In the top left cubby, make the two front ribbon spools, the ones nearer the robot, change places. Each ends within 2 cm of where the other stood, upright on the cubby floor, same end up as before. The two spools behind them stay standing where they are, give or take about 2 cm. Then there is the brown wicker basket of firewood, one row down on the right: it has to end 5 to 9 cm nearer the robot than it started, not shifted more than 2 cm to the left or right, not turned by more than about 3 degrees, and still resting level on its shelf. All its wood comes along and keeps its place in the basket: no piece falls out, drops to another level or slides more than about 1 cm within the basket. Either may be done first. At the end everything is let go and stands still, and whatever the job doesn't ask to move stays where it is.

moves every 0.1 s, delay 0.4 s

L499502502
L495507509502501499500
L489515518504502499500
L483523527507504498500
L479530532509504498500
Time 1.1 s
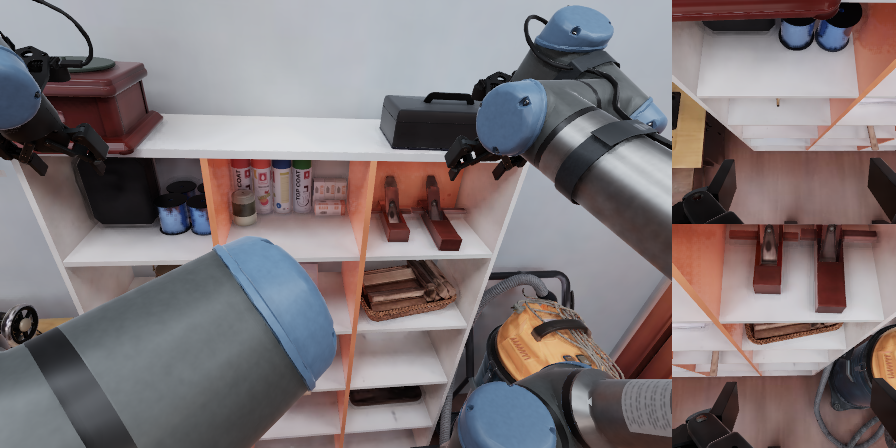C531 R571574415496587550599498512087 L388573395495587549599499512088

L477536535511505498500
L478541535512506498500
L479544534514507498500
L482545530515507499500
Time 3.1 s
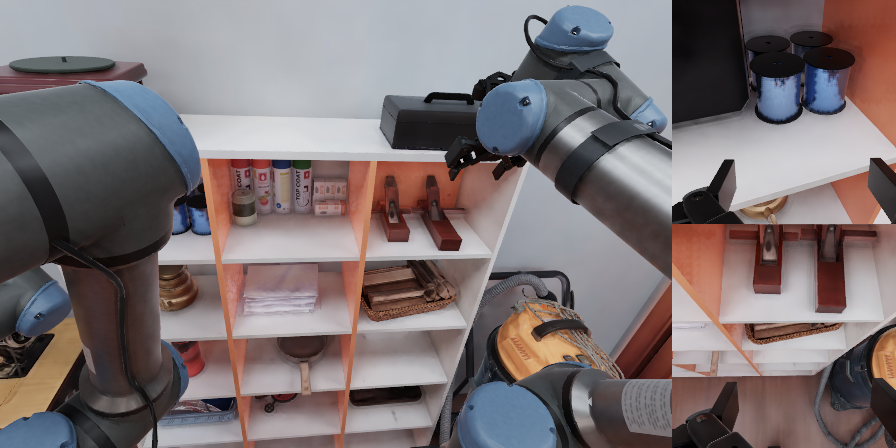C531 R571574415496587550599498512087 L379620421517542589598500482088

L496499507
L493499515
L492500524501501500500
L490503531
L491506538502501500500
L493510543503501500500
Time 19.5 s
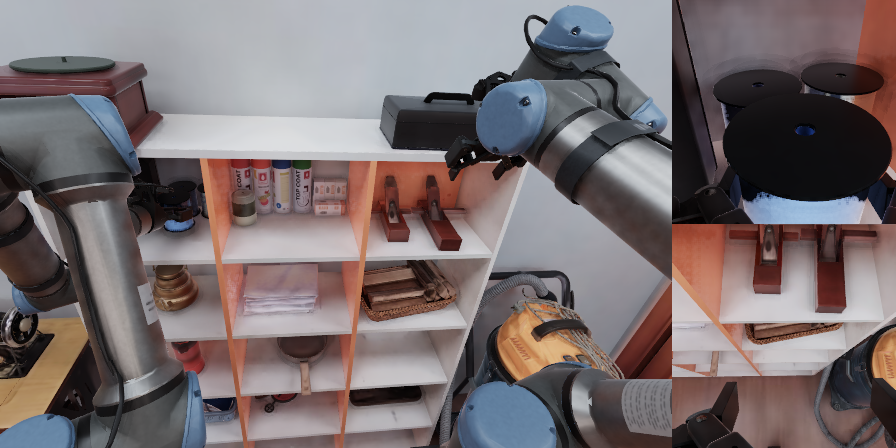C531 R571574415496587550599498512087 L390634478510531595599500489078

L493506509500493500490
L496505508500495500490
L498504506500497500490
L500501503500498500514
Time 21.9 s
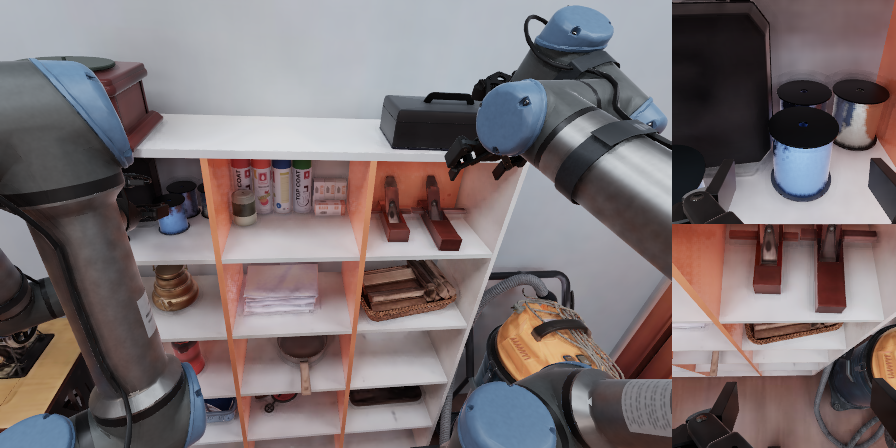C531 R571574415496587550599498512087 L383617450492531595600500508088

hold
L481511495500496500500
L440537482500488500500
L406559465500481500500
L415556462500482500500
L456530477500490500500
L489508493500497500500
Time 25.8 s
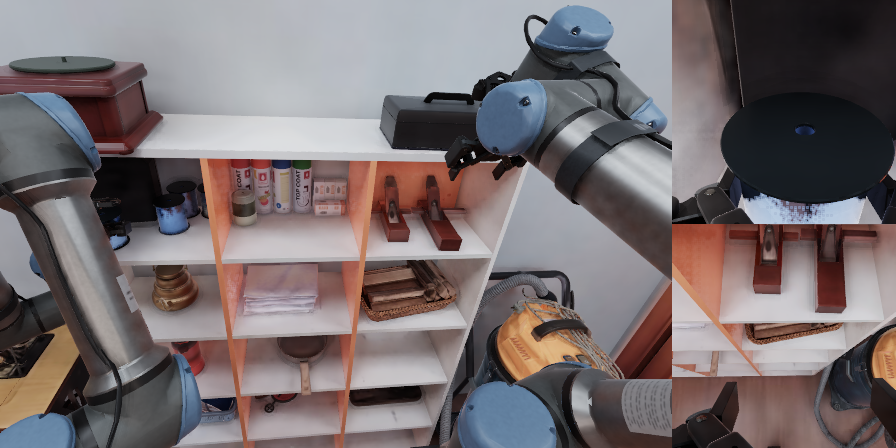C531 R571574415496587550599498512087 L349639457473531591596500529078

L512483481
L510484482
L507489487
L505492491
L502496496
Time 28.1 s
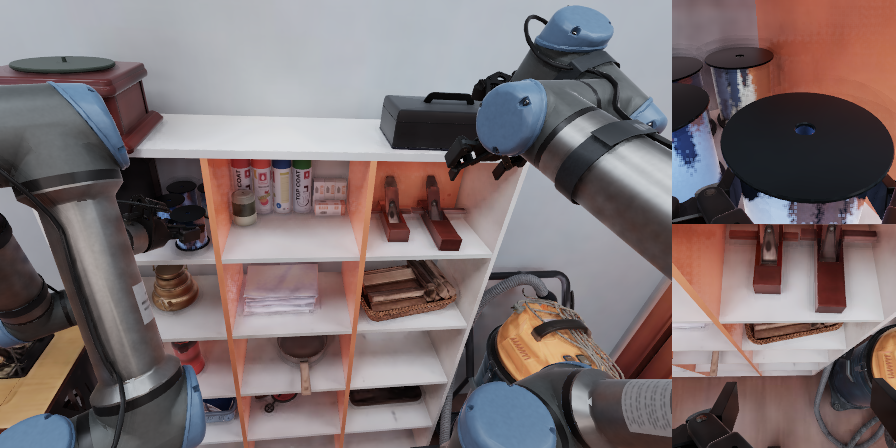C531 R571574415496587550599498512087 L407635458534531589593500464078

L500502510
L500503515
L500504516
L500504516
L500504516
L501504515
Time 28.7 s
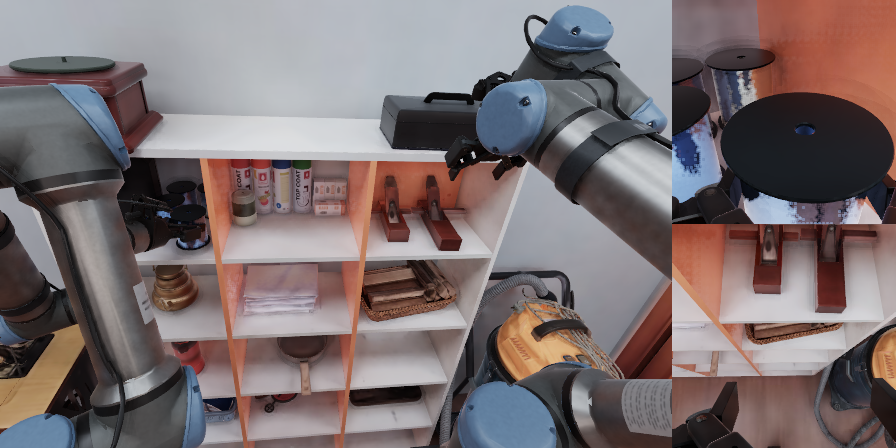C531 R571574415496587550599498512087 L407636460534531589593500464078

L502504515
L502503511
L502503508
L501501504500500500514
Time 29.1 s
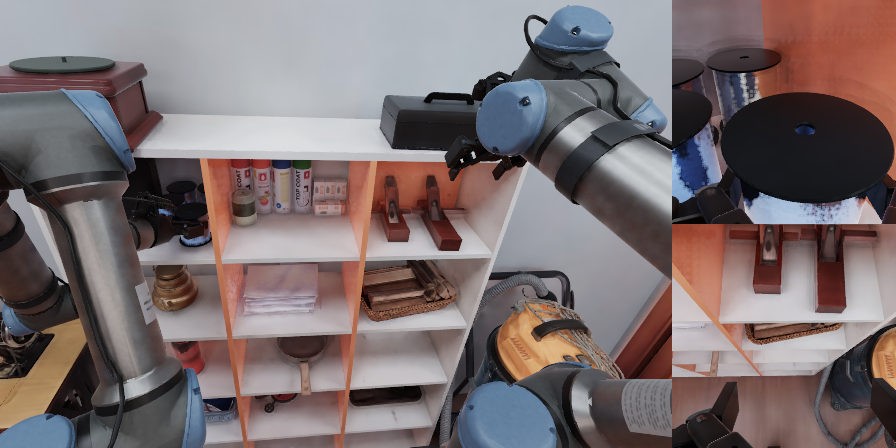C531 R571574415496587550599498512087 L407637466534531589593500464078

L501500502500500500510
L500499500500500500510
L501499500500500500507
L499500496
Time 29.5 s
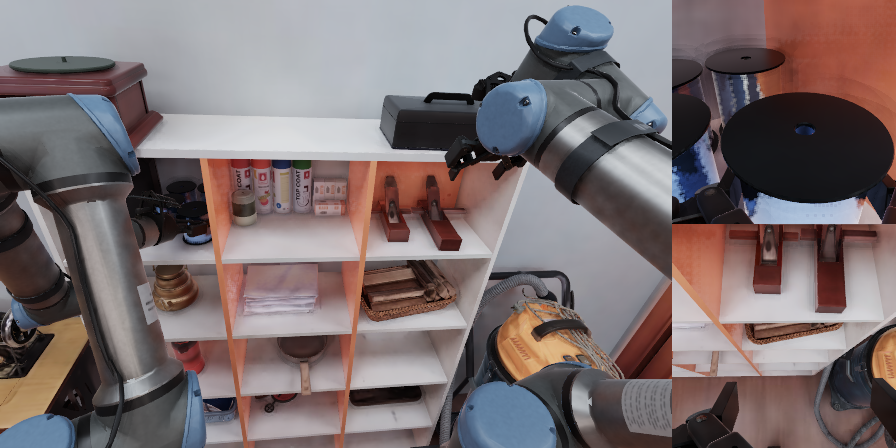C531 R571574415496587550599498512087 L408638469534531589593500464078

L497500492
L495501488
L494500487
L494501487
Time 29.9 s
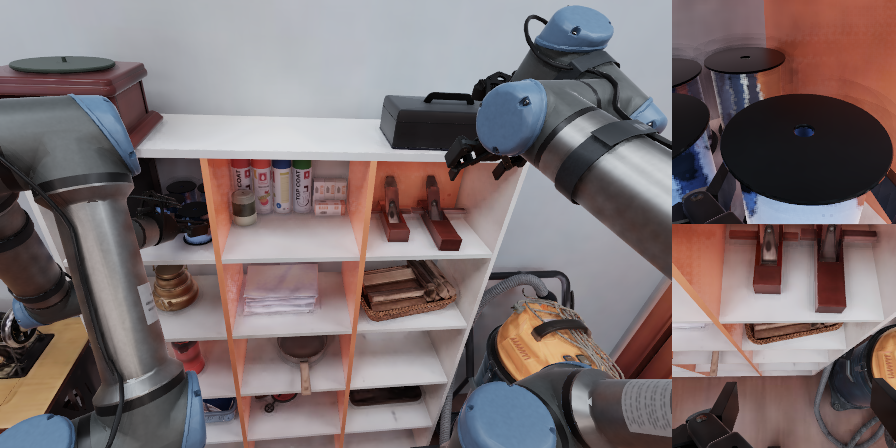C531 R571574415496587550599498512087 L408638470534531589593500464088

L494500487
L495501487500499500461
L495501487500498500461
L496502487500497500462
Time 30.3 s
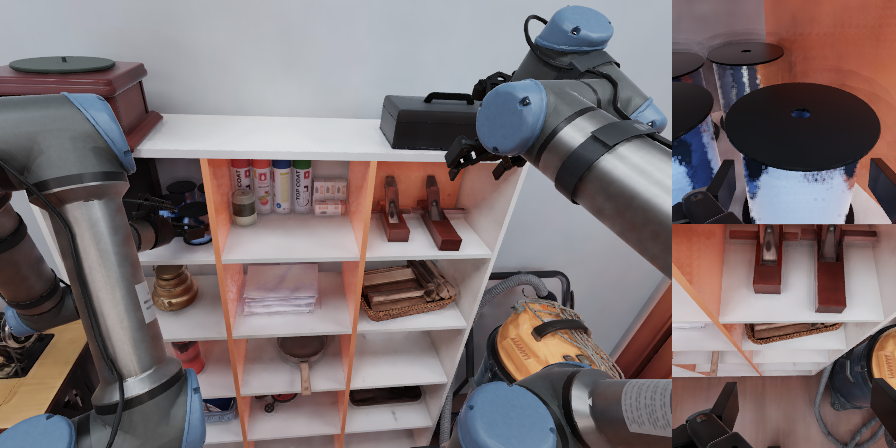C531 R571574415496587550599498512087 L407639466535531589593500464088

L495502487500497500479
L496502489500497500495
L496501491
L501501500500495500500
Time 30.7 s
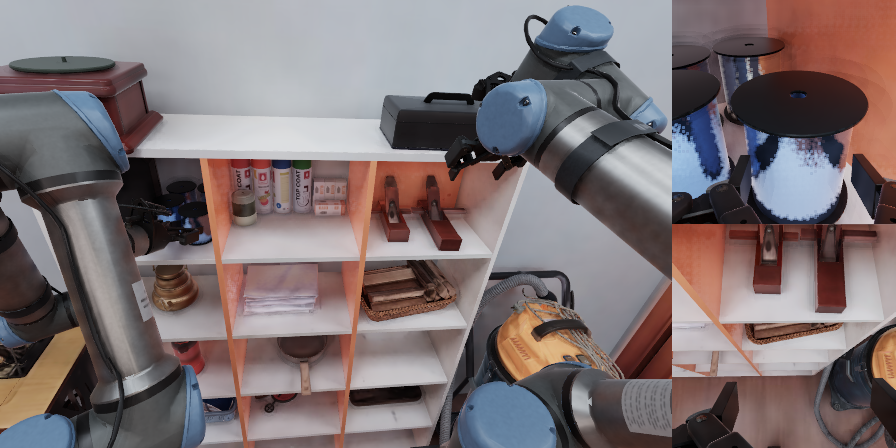C531 R571574415496587550599498512087 L405640461533531589594500465062

L503502507500493500500
L505502514500493500500
L502502515500496500500
L502501516500497500500
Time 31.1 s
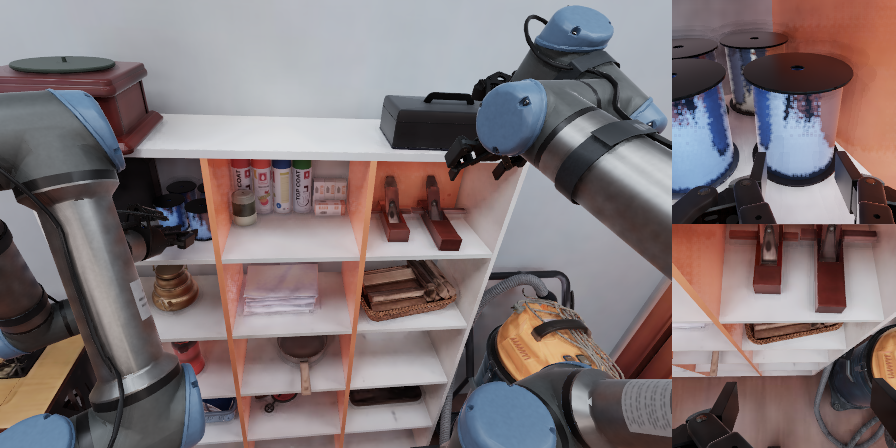C531 R571574415496587550599498512087 L404640457530531590595500469049

L501501516
L502500517500497500500
L501500517
L502501516500497500500
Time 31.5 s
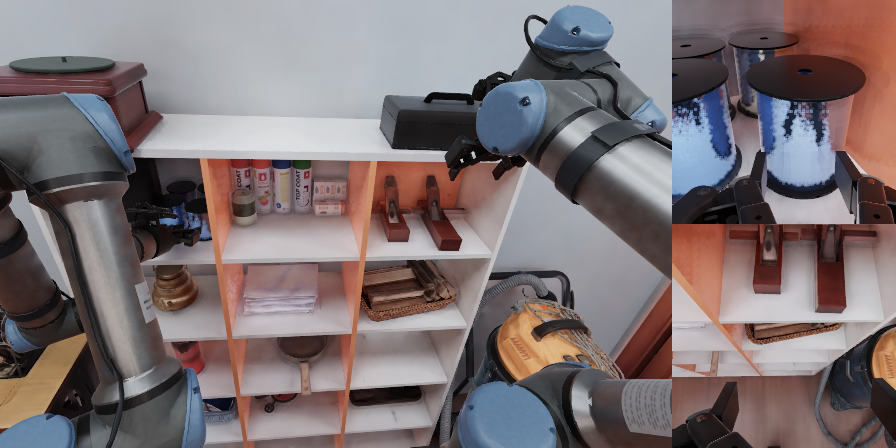C531 R571574415496587550599498512087 L405641461524531592597500475049

L501501515
L501501512
L500500509500499500500
L499498499
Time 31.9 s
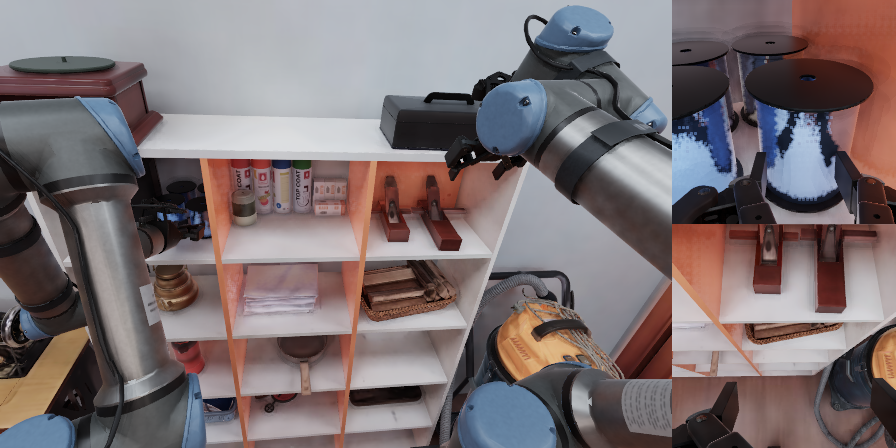C531 R571574415496587550599498512087 L405641467521531593598500478049

L499495492
L494487480
L491481474
L486474463500500501539
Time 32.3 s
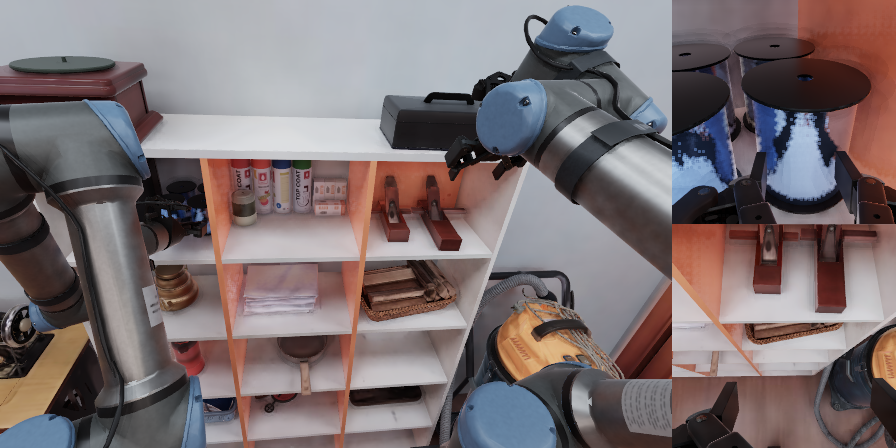C531 R571574415496587550599498512087 L405641471519531593598500480049

L485470459500500501539
L484468457500500500538
L486469460500500500524
L488475466500500500511
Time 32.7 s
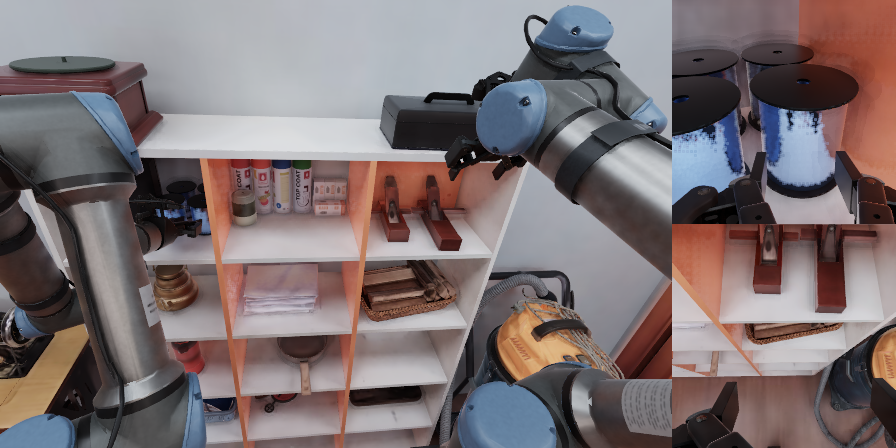C531 R571574415496587550599498512087 L403637464519531593598500480049

L490479472
L493486482
L496490487
L498495494
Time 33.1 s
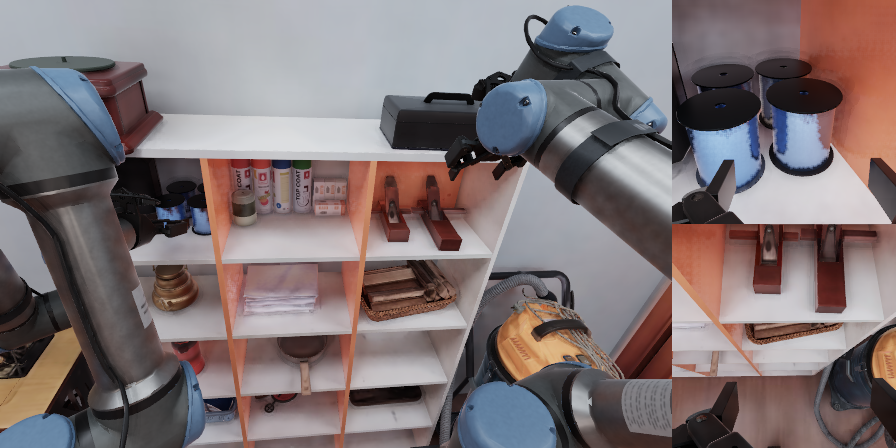C531 R571574415496587550599498512087 L398625448519531593598500480088

L499498497
hold
hold
hold
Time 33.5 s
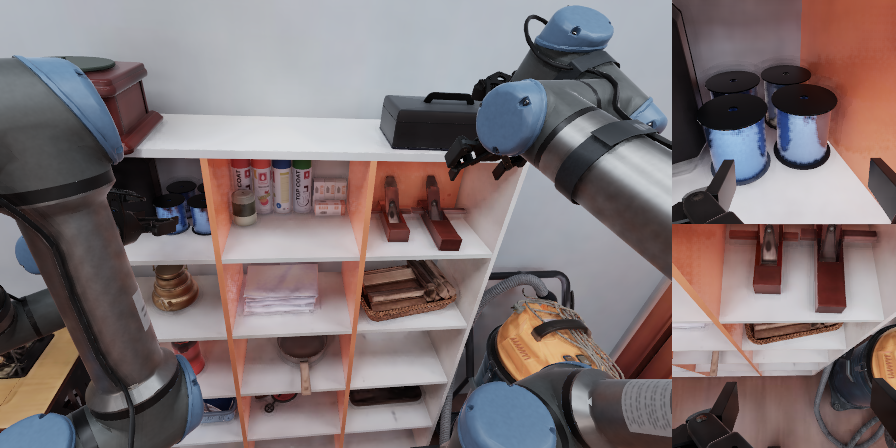C531 R571574415496587550599498512087 L396621443519531593598500480088

R499502502
R497507508500498499500
R494516516500496497500
R491526524500493495500
R489535530500491494500
R487544534500489493500
R487552536500488492500
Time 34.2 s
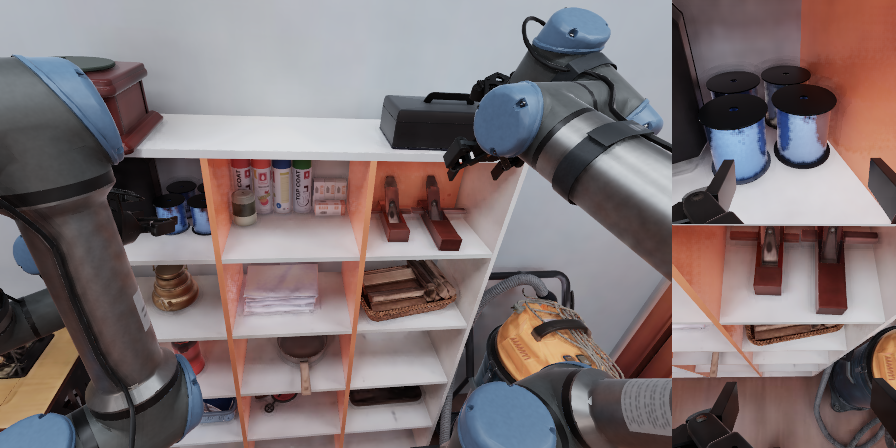C531 R571575417495587550599498513087 L396621442519531593598500480088

R487560536501486491500
R489566535501485491500
R491572531501483490500
R494576525500483490500
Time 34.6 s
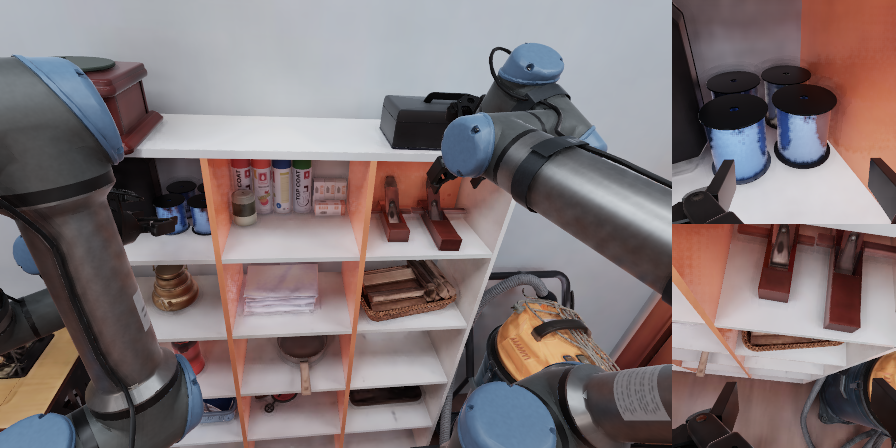C531 R567588428496587550596490524087 L396621442519531593598500480088

R497578518500482489500
R500578511500483489500
R503577505500482488500
R506574498500482488500
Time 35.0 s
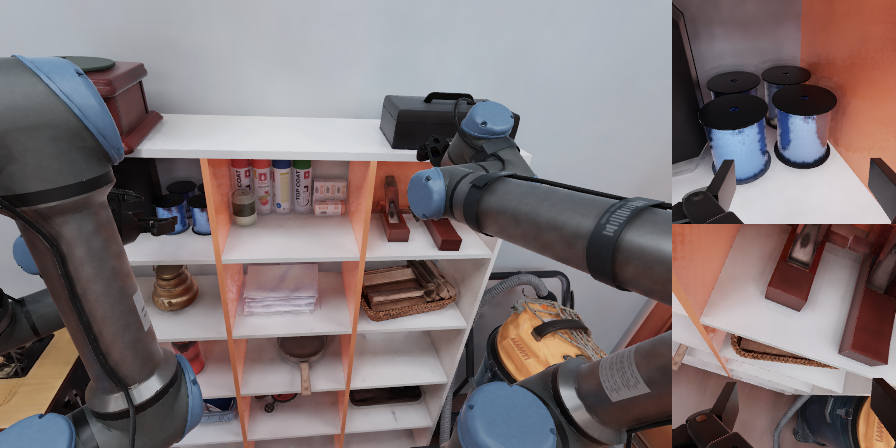C531 R563611440497586550588479542087 L396621442519531593598500480088

R509570491500482489500
R511563485500484490500
R512556481500485490500
R513549479500485490500
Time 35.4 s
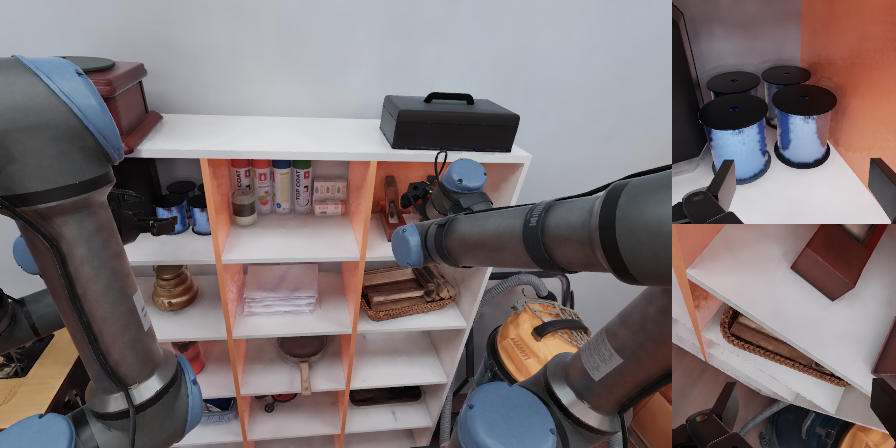C531 R563642444498587550570466563087 L396621442519531593598500480088

R513542478500486491500
R512534478500488492500
R510527479500490494500
R509520482500491495500
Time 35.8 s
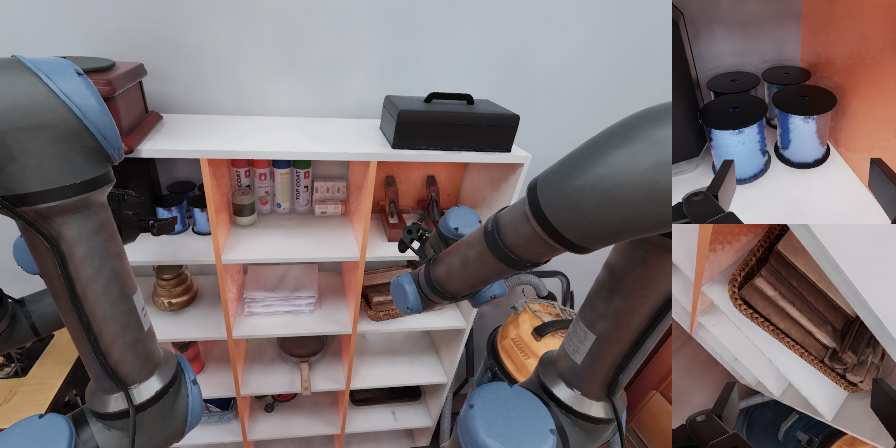C531 R566661439499587550554459573087 L396621442519531593598500480088

R507515487500493496500
R505509492500496497500
R503504496
hold
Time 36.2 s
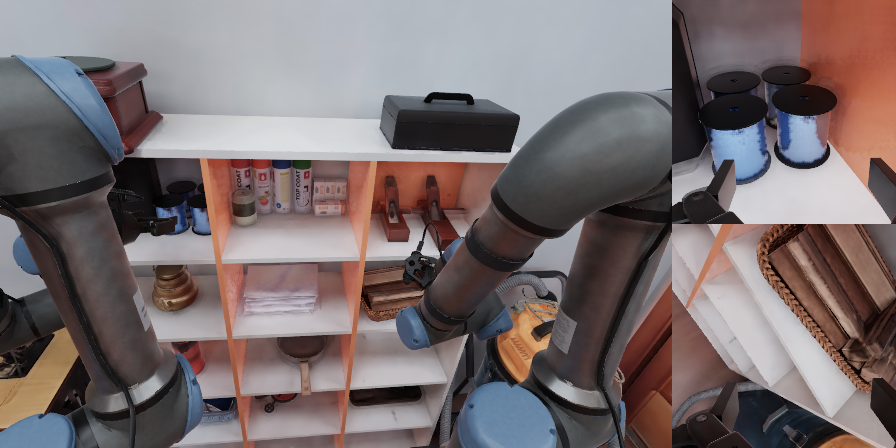C531 R570673431499587550538454580087 L396621442519531593598500480088

hold
hold
hold
R499501502
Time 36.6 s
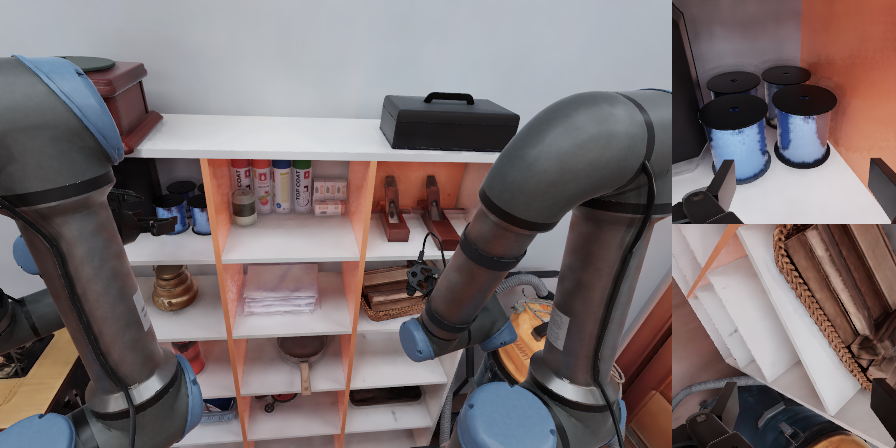C531 R572676429500587550533453582087 L396621442519531593598500480088

R498504510501496500500
R496509520502491499500
R495515530503486498500
R496521536504484496500
R499528541505482496500
R502533541506480495500
R505537539507479494500
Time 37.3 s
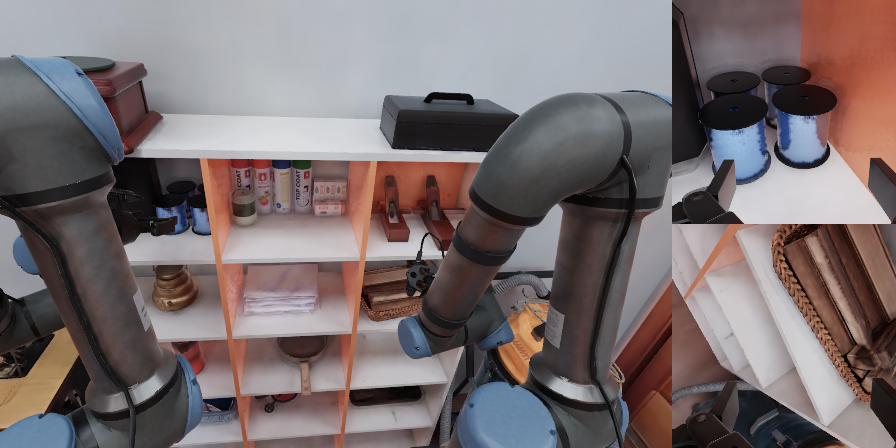C531 R571678433497586551527451583087 L396621442519531593598500480088

R508538533508480493500
R510538528509482494500
R510535520508485495500
R509529514506488495500
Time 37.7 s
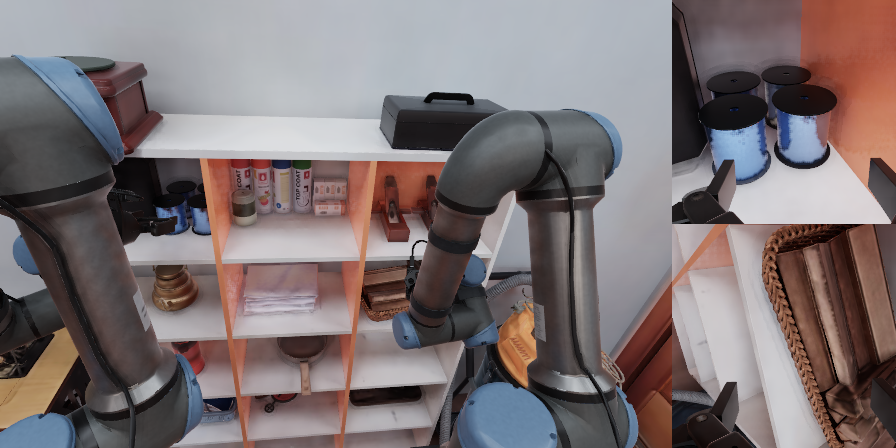C531 R571688447489583555505445583087 L396621442519531593598500480088

R506519508504493497500
R503508504502497498500
R501502501
hold
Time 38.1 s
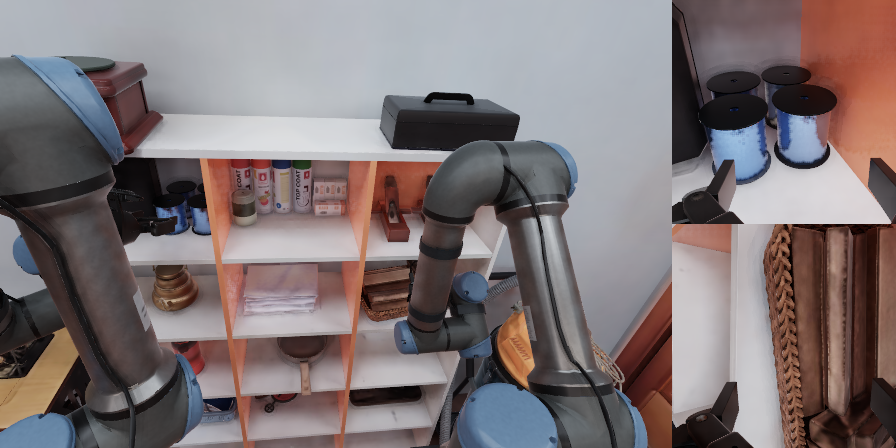C531 R574702457482577561481437575087 L396621442519531593598500480088

hold
hold
R499504503500500500460
R498507506500500500460
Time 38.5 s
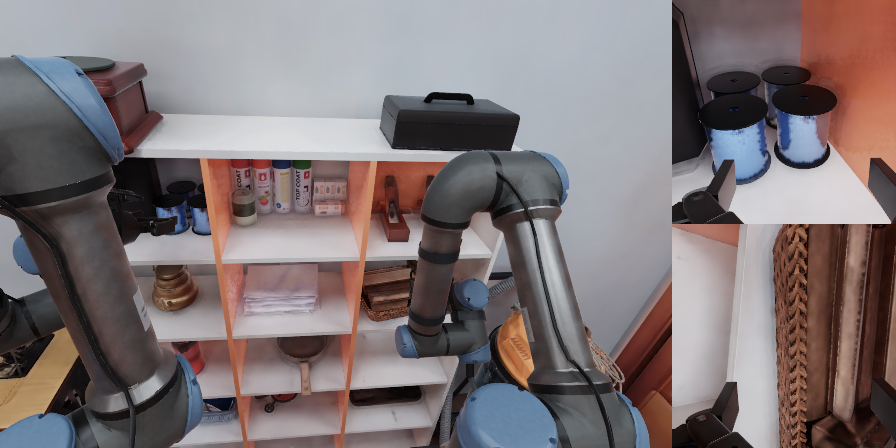C531 R575704458482577562478436573087 L396621442519531593598500480088

R497511509500500500460
R497512509500500500462
R497513509500500500477
R497512509500500500486
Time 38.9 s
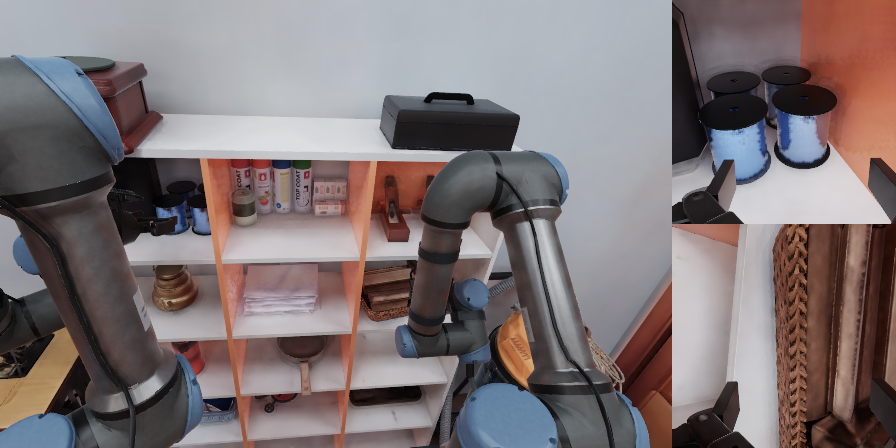C531 R575704458482577562478436573078 L396621442519531593598500480088

R497511509
R497511508
R497512508
R497511508
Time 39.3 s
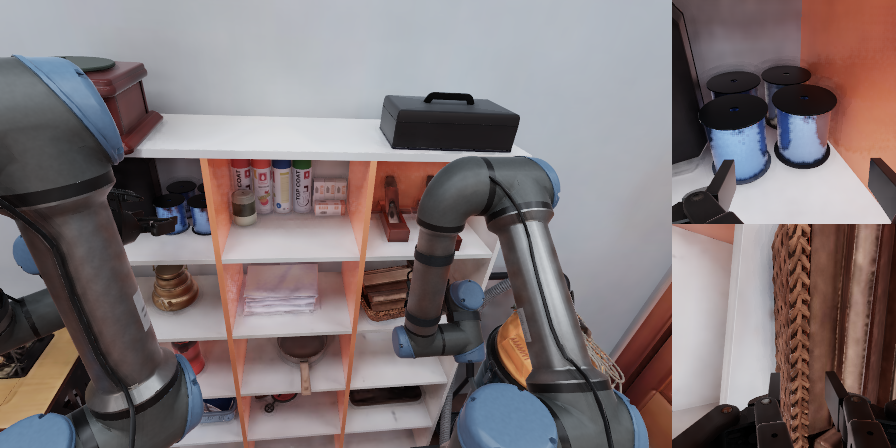C531 R574708461482577562478436573032 L396621442519531593598500480088

R498509506
R499507504
R499505502499500500468
R499502502500500501468
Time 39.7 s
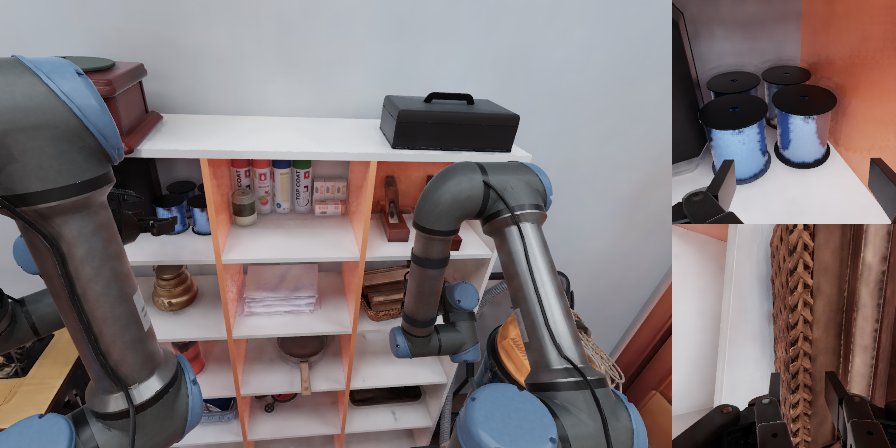C531 R573712465482576562478436573032 L396621442519531593598500480088

R500501500500500501470
R500500501500500500486
R500500501500500500488
R500500501500500500488
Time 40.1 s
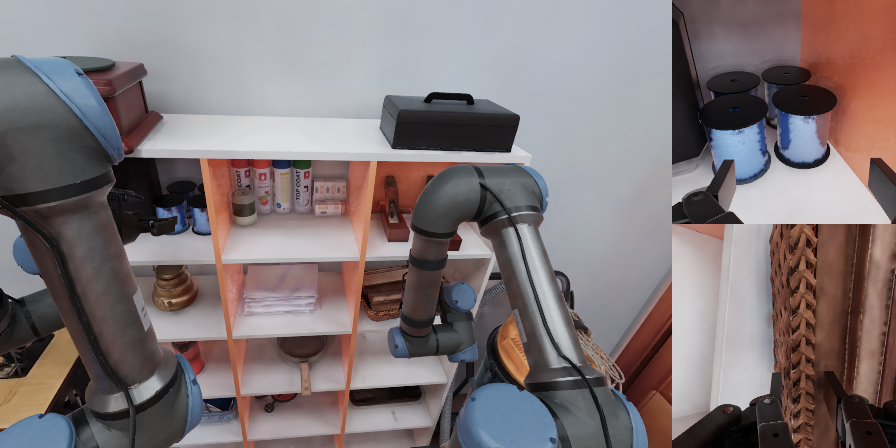C531 R573714466482577561478436574014 L396621442519531593598500480088

R500499501501500500488
hold
R500498501
R500497500
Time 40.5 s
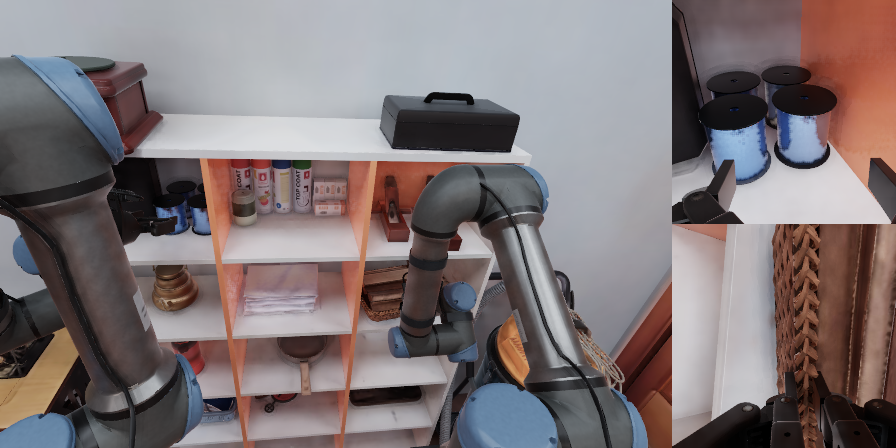C531 R573714466481577561478436574013 L396621442519531593598500480088

R500497497
R500497495
R500497492
R501497490
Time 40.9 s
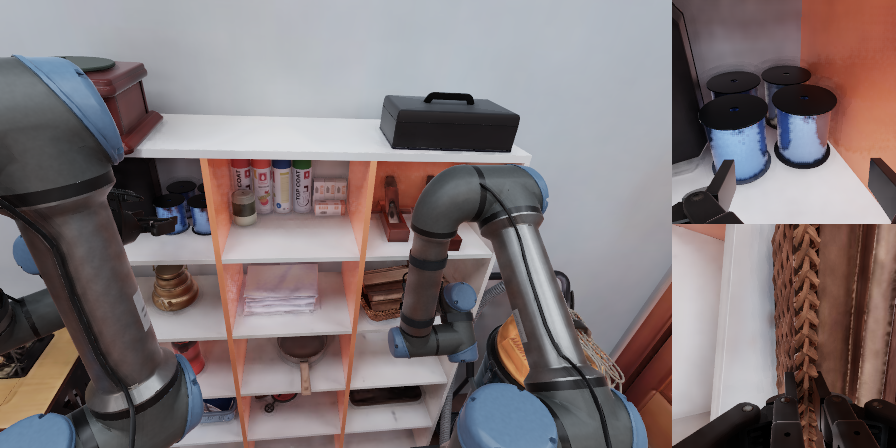C531 R573714466482577561478436573013 L396621442519531593598500480088

R501498488
R501498487
R501499486
R501499486
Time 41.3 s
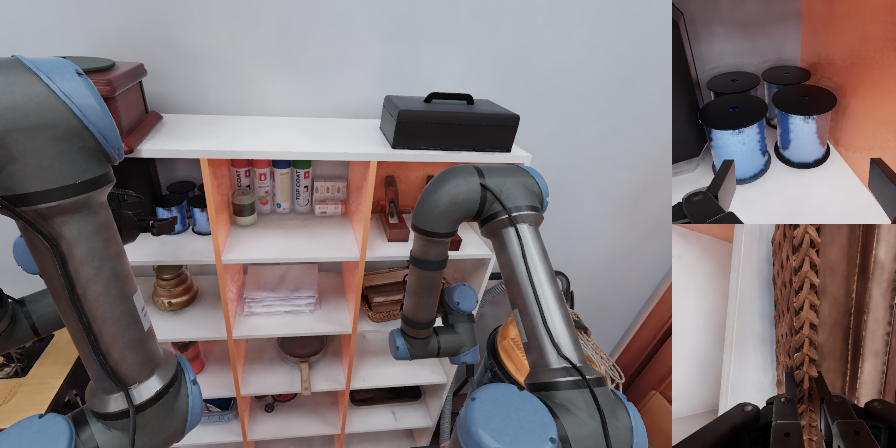C531 R573714463482577561477436574013 L396621442519531593598500480088

R501500486
R501500486
R501500485
R501500486
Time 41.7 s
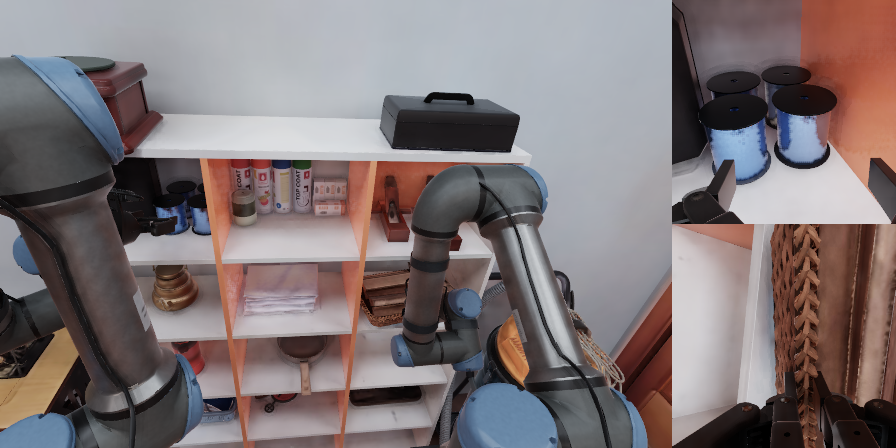C531 R573713459482577562478436573013 L396621442519531593598500480088

R501500487
R502500487
R501500490
R501500492
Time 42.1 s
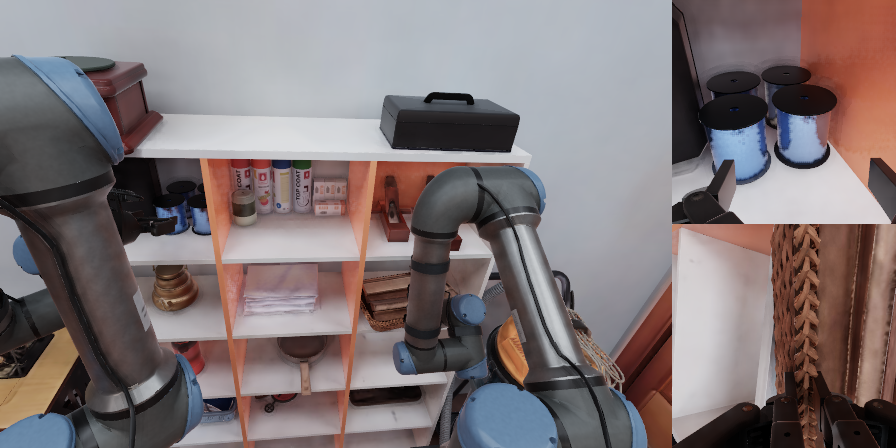C531 R574713453482577562478436573013 L396621442519531593598500480088

R500500497500500500527
R500500498500500500527
R500500500500500500527
R500500500500500500516
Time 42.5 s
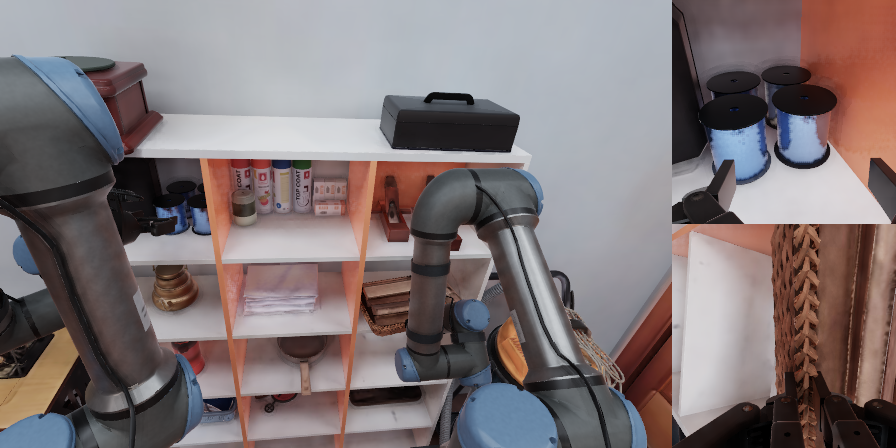C531 R575713449482577562478436573013 L396621442519531593598500480088

hold
hold
R501496497
R501492494
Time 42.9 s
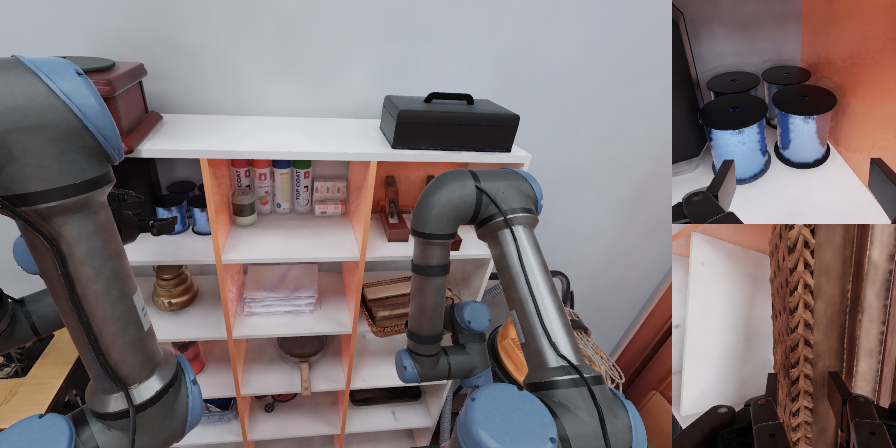C531 R575713449482577562478436573038 L396621442519531593598500480088

R503482490500500500540
R504474488500500500540
R504465488500500500540
R503461490500500500534
R502464493500500501522
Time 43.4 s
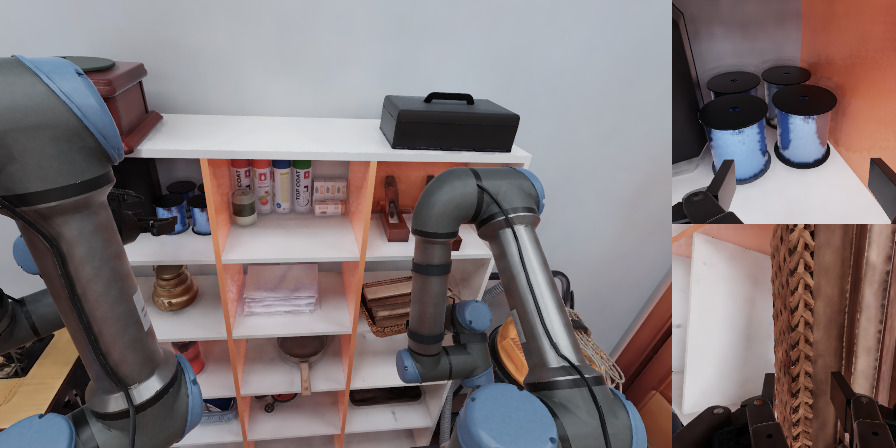C531 R575711447482577561477436573040 L396621442519531593598500480088

R502469494500500501510
R501480496
R501485497
R500494499
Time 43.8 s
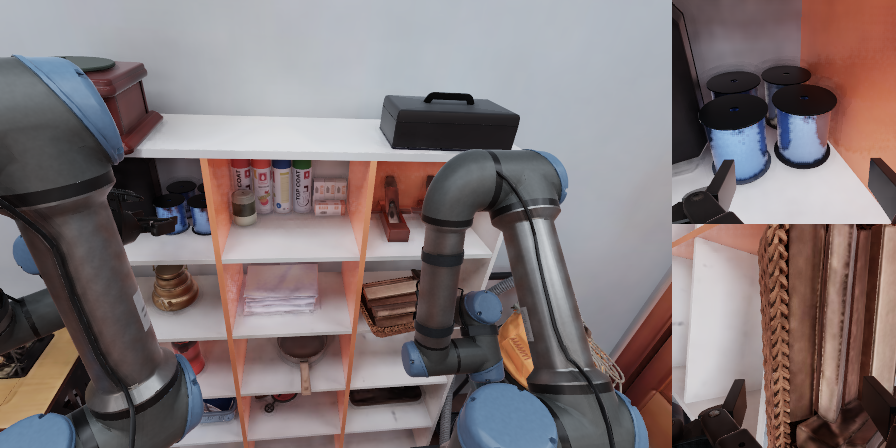C531 R576699443482577561477436573083 L396621442519531593598500480088

R500497499
hold
hold
hold
